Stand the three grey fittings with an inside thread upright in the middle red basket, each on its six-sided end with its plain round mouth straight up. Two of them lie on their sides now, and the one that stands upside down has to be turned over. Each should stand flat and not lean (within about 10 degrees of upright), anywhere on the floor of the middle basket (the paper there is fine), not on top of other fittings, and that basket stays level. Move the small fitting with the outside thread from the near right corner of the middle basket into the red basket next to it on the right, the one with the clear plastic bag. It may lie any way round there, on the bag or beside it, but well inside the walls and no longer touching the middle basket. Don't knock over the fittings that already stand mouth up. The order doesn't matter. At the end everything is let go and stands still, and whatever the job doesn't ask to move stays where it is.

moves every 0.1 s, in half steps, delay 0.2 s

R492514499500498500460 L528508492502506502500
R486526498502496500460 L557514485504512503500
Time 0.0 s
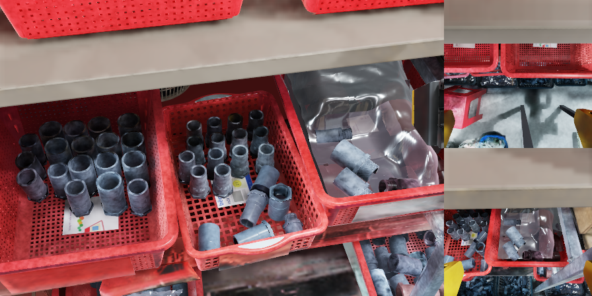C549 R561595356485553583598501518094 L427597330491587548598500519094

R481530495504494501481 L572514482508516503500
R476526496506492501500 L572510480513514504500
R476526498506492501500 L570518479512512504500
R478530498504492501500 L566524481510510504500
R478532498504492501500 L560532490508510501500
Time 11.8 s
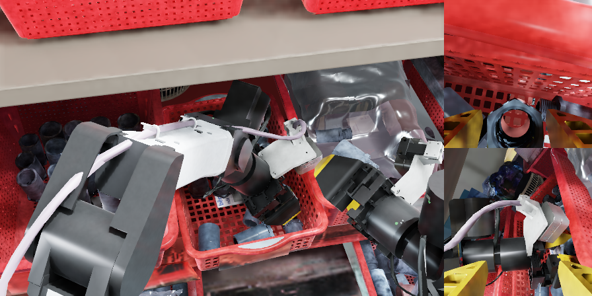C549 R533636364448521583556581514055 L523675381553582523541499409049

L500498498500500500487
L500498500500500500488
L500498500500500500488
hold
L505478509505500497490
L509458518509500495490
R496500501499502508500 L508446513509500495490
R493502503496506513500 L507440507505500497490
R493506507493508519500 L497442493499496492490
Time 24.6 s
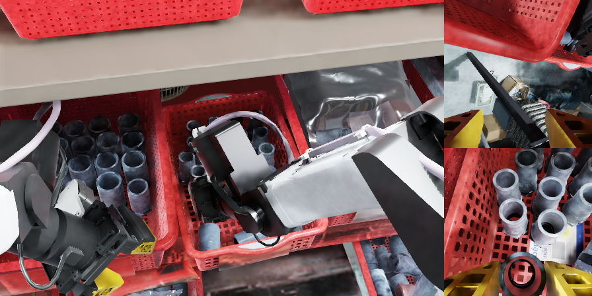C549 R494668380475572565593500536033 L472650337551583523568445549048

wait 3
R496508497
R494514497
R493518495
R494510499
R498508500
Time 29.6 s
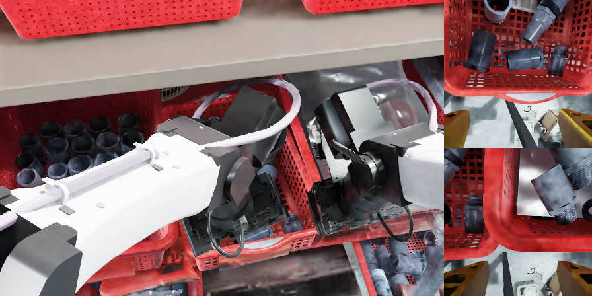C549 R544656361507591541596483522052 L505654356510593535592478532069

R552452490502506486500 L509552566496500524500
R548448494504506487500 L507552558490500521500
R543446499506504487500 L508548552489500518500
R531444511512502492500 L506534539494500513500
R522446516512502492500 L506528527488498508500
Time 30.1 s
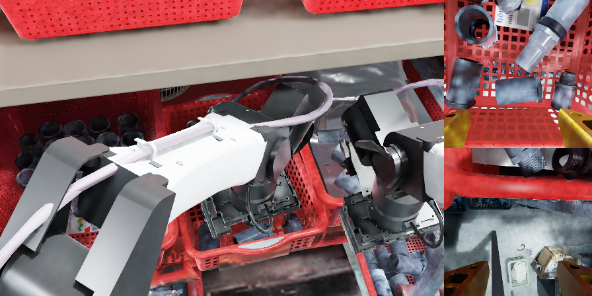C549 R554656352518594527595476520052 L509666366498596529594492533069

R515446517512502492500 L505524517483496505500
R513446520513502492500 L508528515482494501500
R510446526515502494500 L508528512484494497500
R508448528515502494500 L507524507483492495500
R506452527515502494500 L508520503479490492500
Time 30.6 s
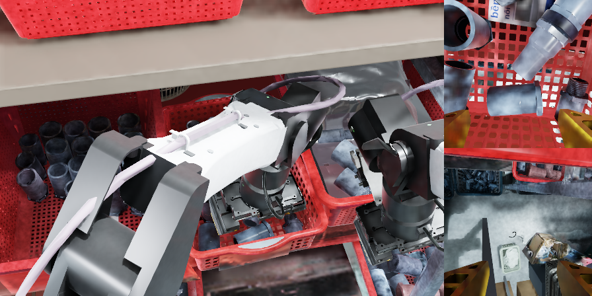C549 R558655348525594521593470521052 L510671367493598516594501535069

R504454527515502494500 L508520501479490490500
R502456527513502494500 L508520499476490488500
R497458528513500494500 L507520495474488488500
R495460532514500498500 L508516501482490489500
R495460532516500501500 L507514505489494492500
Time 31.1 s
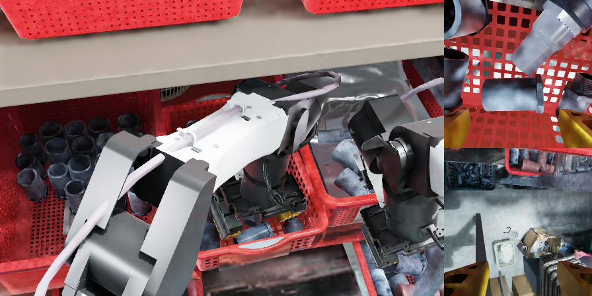C549 R560655347530593519592466521052 L511673365497600501592502539069

R494460534516500501500 L505510507495496495500
R494460534516500501500 L503510509
R492460533516500501500 L499510508
R492460533516500503500 L497510508
R494468525514500502500 L495510505
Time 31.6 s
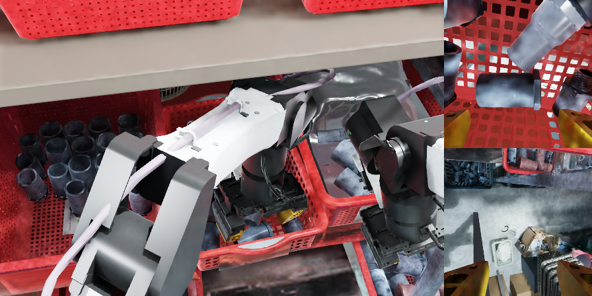C549 R560653348531593520591465521052 L512673365500600498592501540069

R498480514508500501500 L497506504
R499486506
R499488506
R499492504
R500494502
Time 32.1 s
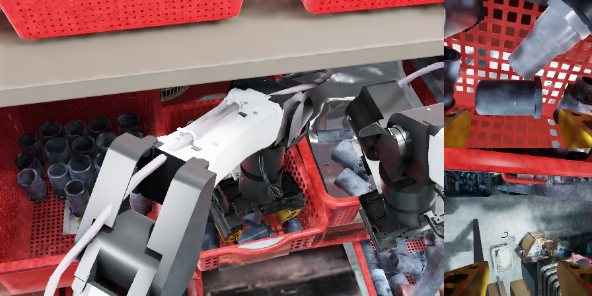C549 R560650351530592524592465519052 L512674366500600498591501541069

hold
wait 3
L499504496
L495508491
L494512487
L494508487
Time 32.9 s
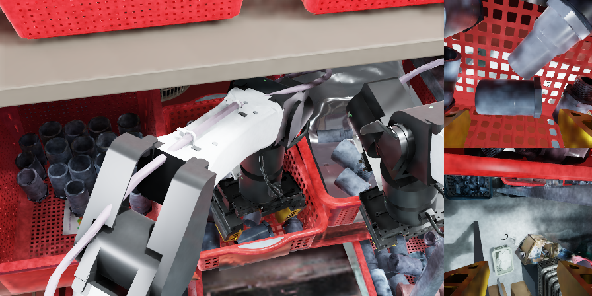C549 R560650351530592525592465519052 L511675366500600497591501541069

L497496493
L498492498
L500490498
L500490498
L500488498
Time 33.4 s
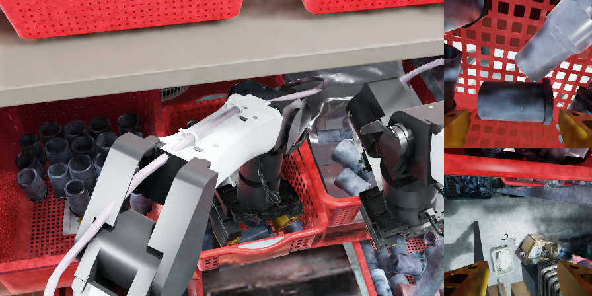C549 R560650351530592525592465519052 L511677364499600496591503541069

L502484500
L502484500
L502486500
L502492500
hold
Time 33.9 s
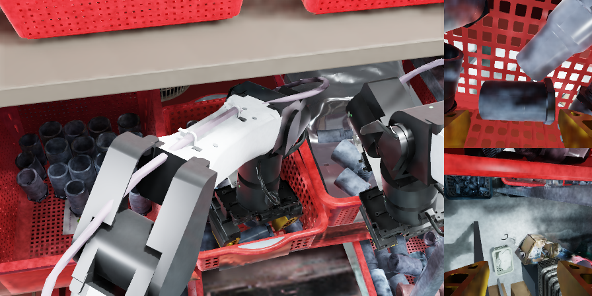C549 R560650351530592525592465519052 L510676364499600497591502541069

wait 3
L500506500
L500512500
L500512500
L502510502
L503510505
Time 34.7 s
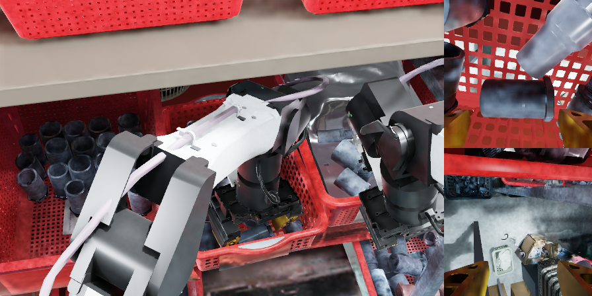C549 R560650351530592525592465519052 L510677364499600497591502541069

L505512507
L505518505
L505524507
L503528505
L500528500
L499528496
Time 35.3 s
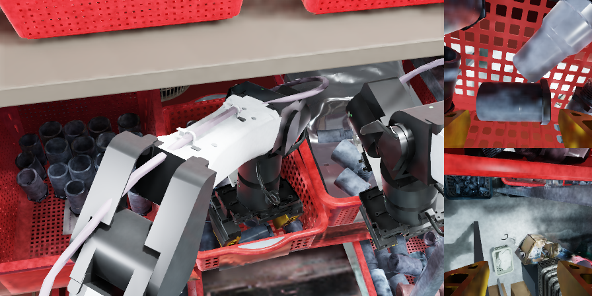C549 R560650351530592525592465519052 L511677365500600499591500541069

L499526494
L499526496
L499524496
L499524496
L499524496
L499524496
L499520496
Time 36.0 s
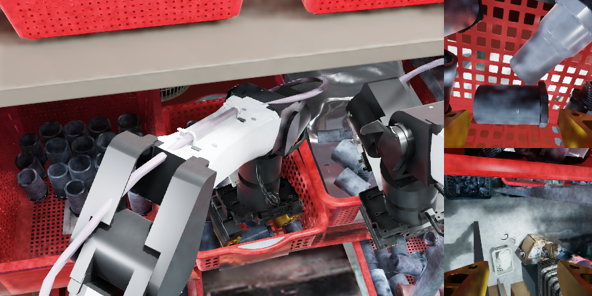C549 R560650351530592525592465519052 L511677365500600499591500541069

L498514498
L500506498
L500504498
hold
hold
hold
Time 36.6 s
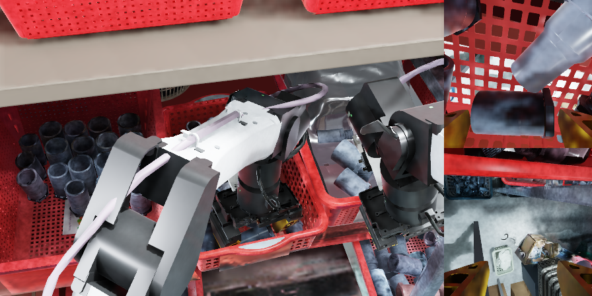C549 R560650351530592525592465519052 L511680365499600497591502541069

hold
hold
hold
L500498500500498500474
L500498500500498500474
L500498500500500500486
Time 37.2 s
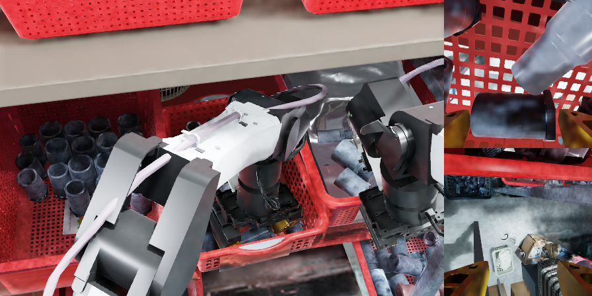C549 R560650351530592525592465519052 L511680365499600497591502541057

L500498502502500500487
L500498502502500500487
R500500500500500500486 L504480511507500497490
R500500500500500500486 L511460520511500494490
R502498500504502501493 L509448520509502495490
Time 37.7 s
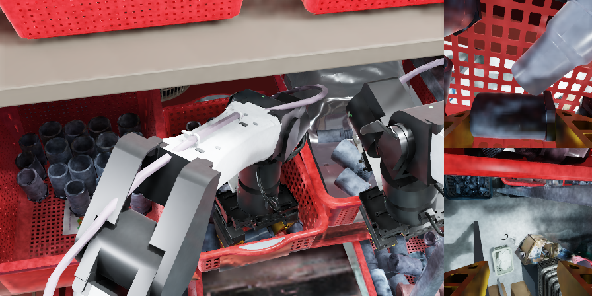C549 R560650351530592525592465519046 L511680365499600497591502541057

R506498503506504501500 L505436519507502495490
R508498501506504501500 L507440519516504499490
R508502499506504501500 L507456517526508502490
R508504501506506501500 L504454513534512506490
R506508499504506501500 L502440512541516509490
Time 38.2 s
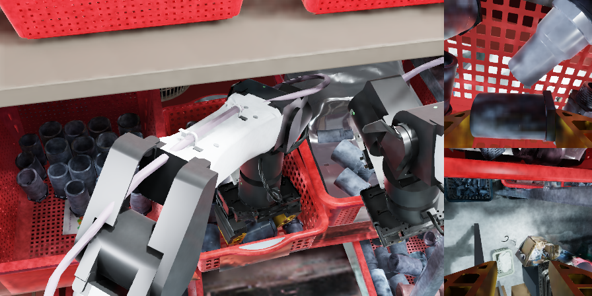C549 R560648352529591528592465517039 L511678366499600501591500541057

R502512498504506501500 L499418518550516504490
R498514500506506499500 L490406523555516501490
R485516504509506497500 L472392508552512492490
R477520504509506495500 L463386494549510484490
R484522499505506495500 L469408493535506487490
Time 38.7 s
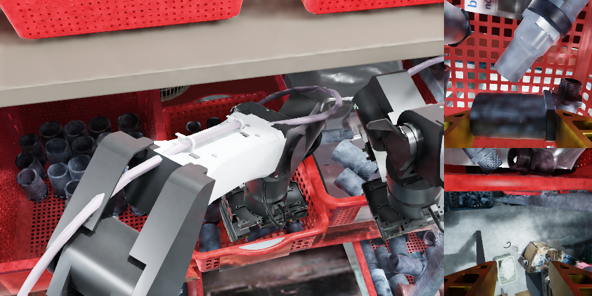C549 R558646354528590533593466514039 L512670367504596529594486532057

R482524501505508493500 L466412484527502484490
R475526506506508491500 L464420472524500478490
R470528507506506489500 L463422464520500475490
R464526512506508487500 L464414462519500469490
R456520519510508487500 L460418459520500465490
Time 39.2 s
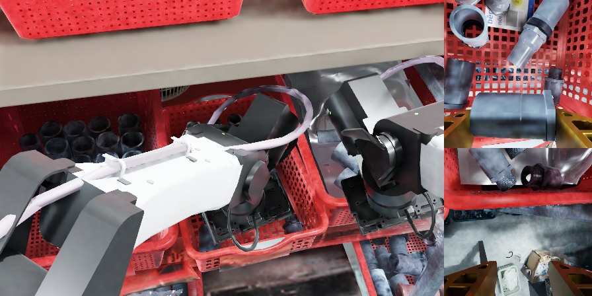C549 R552647356529588538593464512039 L507659361515590542592472529057

R451512524512510488500 L457428452516500466490
R450506530516510488500 L448434459514500466490
R448504532516512487500 L443436466512500465490
R448508530515512484500 L435440467512500463490
R468508521512510486500 L461450477512502474490
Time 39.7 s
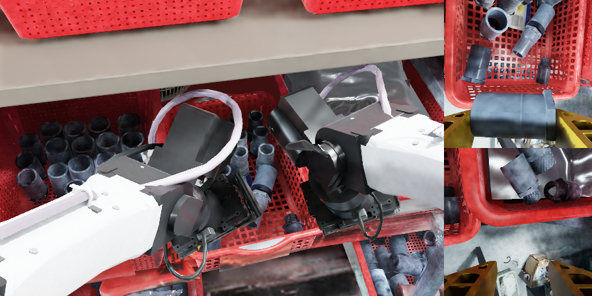C549 R541649359534584542590458509039 L496649353530582549583452529057

R472514524512512486500 L459460481510506475490
R469518529513512482500 L448472483510506473490
R456526535513512480500 L424476481509504471490
R471524526511510484500 L454472484511508480490
R467528527511512480500 L461470491512512478490
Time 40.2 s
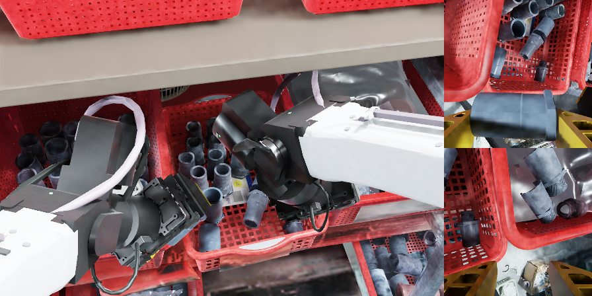C549 R531651365542579546588452503039 L481645349541575552570438534057

R458532534510512475500 L452472494512510474490
R441544541510512473500 L432476497511506471490
R444560531499516471500 L441476502509510469490
R453564525490518474500 L454478509509512469490
R467554517495516483500 L478478511510514477490
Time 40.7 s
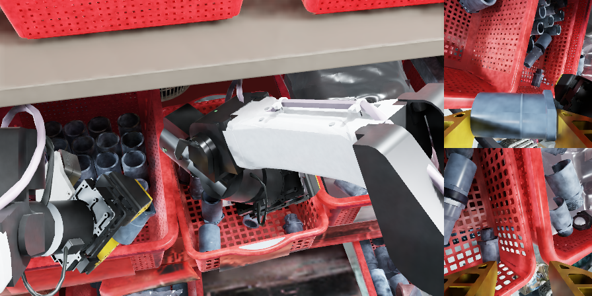C549 R521656371555572542580439500039 L467644349551567554558427536057

R486550502487512492500 L491462519515514484490
R496548487476510496500 L494456521516512487490
R501552480467510501500 L490462521516508490490
R508562477463510502500 L491466517513506492490
R509552481471506501500 L496468513513506494490
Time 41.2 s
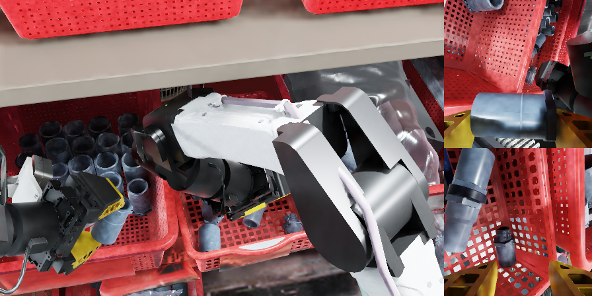C549 R517663371562573529576435502039 L463645351560561552549421536057

R512548486473504502500 L494468513513506496490
R510546487475502502500 L494470513512506498490
R510548489475502502500 L493470515512504498490
R510544489478502498500 L496470513514504498490
R510542489478500498500 L494470513514504498490
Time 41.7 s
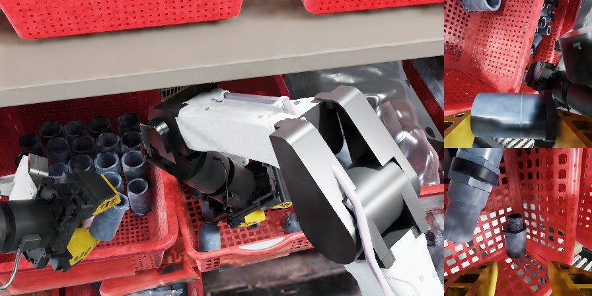C549 R518667370559579516579439508039 L462644351563559551547419536057

R510542489478500500500 L492470513512504498490
R512544490477500502500 L491472515512504498490
R512544490478502500500 L493470515514504500490
R510538489482500499500 L494472511514504500490
R508534491487500496500 L494470511514504500490
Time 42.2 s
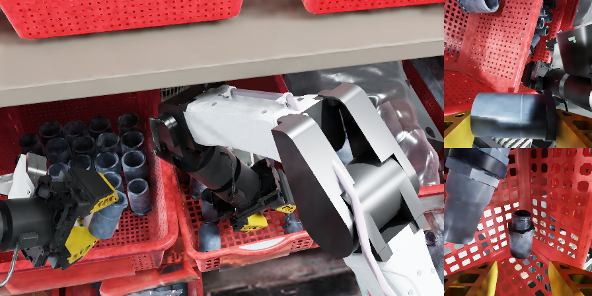C549 R519670369556582507581443513039 L462644352564558551545418536057

R506528491490500496500 L494470511514504500490
R507528493493500495500 L496472512514504502490
R507528493493500495500 L496476510510504502490
R509528493493500495500 L499482506508502501490
R507524495495500495500 L500488502
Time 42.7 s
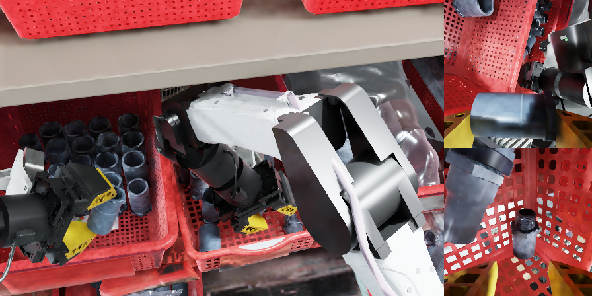C549 R519672369556583504582444515039 L461642353565556552546417532057

R505514497 L500494500
R502506498 L500496500
L500496500
L500496500
hold
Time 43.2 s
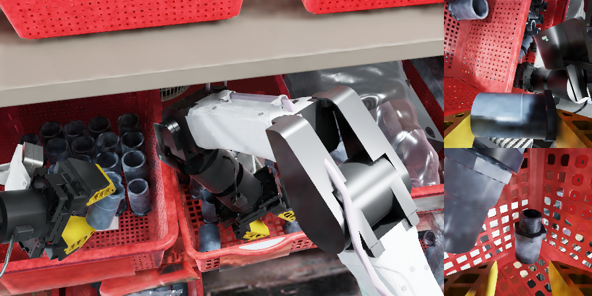C549 R520674368557582502581443516039 L461641353565555552546417531057

hold
hold
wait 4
R506506499
R512510498
R517512497
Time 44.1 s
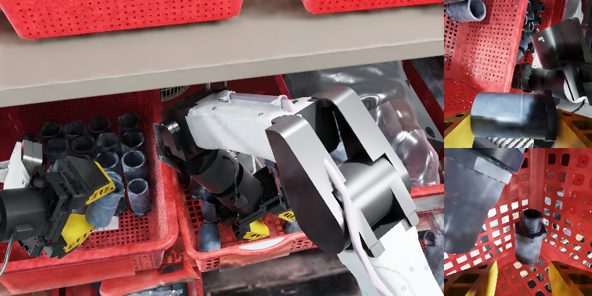C549 R519675368557582503581443516039 L461640354565555553546416530057

R521508495
R518504499
R516500499
R510492502
R506488503
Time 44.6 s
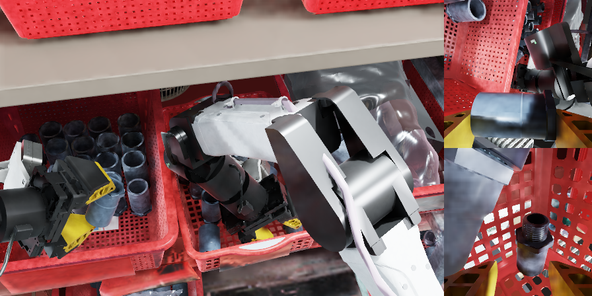C549 R522679367558582501581443516039 L461640354565555553546416530057

R503484505
R503484505
R503484505
R503484505
R503484505
R501484504
R499484504
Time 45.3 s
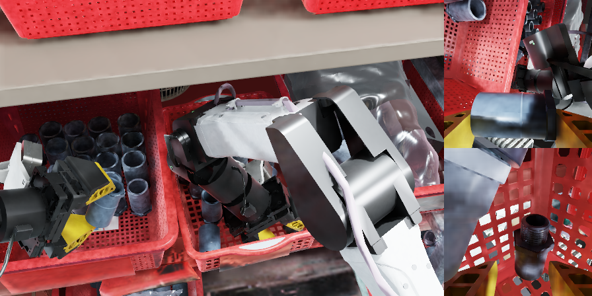C549 R523679367558581501580442517039 L461641353565555553546416530057

R497486506
R497490504
hold
hold
hold
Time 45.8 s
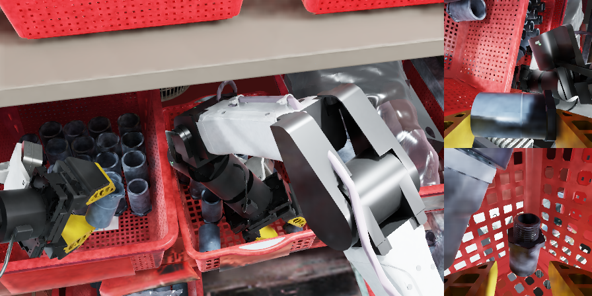C549 R523677367558582502580443517039 L461641353565555553546416530057

R504508501
R510516500
R514518498
R512512498496502497500
R510510500
R508512499
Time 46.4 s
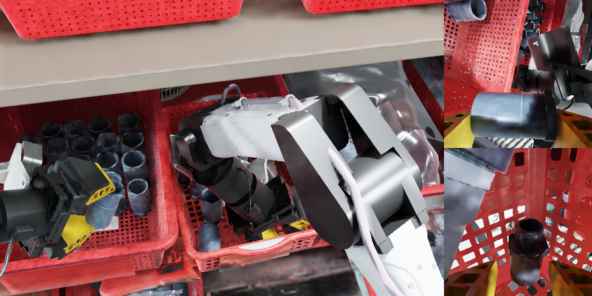C549 R525679368557582502581443516039 L461641353565555553546417530057

R511518498
R513522496
R511516496
R507510497
R505508497
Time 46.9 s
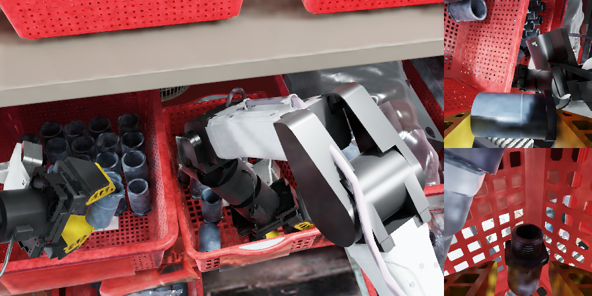C549 R526681368557582502581443516039 L461641353565555553546417530057

R504510499
R504510499
R505508497
R505508497
R505508497
R504508499
R504508499
R504508499
R504508499
R504508499
R496504497499500506500
R486502498498500514500
R487506496496500524500
R485508495494500534500
R485508493493502531477
R487506490490504521477
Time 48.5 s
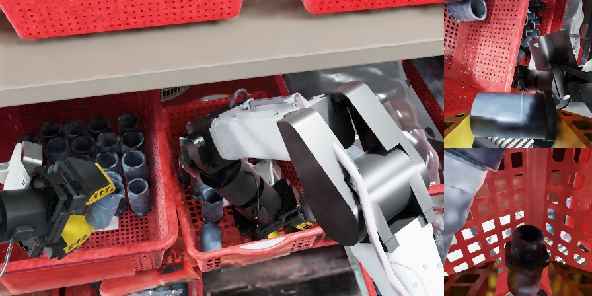C549 R526681369553585504583447517038 L461641353565555553546417530057

R486502486491502515488
R484500487494502511488
R486500488494502511488
R478488496498502514490
R473474506503502517490
R465464504502500514490 L504498501497500495490
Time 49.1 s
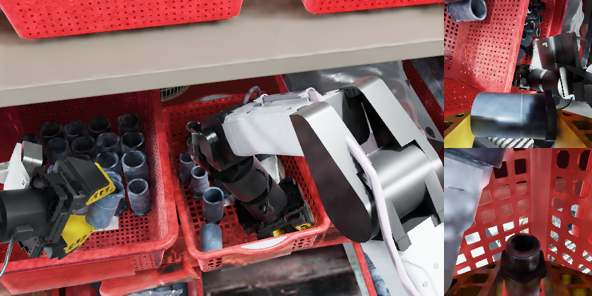C549 R526682369548588502586452516028 L461641353565555553546417530057

R459452503502500511490 L510498502495498493490
R460450508510500504490 L510498504493498491490
R466452511517500495490 L510498504493498491490
R470454511526498488490 L510498502493500491490
R475452516533498483490 L512498502495500491490
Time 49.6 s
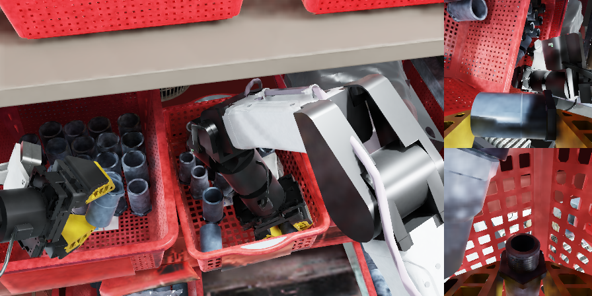C549 R524680368546589499588455516028 L461641354565555553543416533057

R480446523541498483490 L512498504495502491490
R483440528545500483490 L512498502495502491490
R482432534553500484490 L512498502495502491490
R479426539559500487490 L513498504494502489490
R479420543564500492490 L515498505492502487490
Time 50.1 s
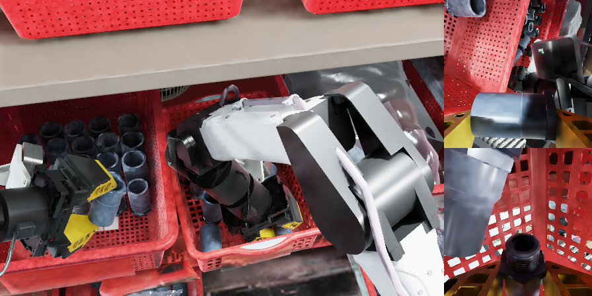C549 R521676368555582513582444510028 L462640354565554553541416535057

R480416547567500497490 L517498505490500484490
R486410548568500505490 L521498508489500482490
R492406547565500513490 L523498508487500482490
R501400545560498518490 L525500508483500479490
R507396546555498521490 L523496510484498477490
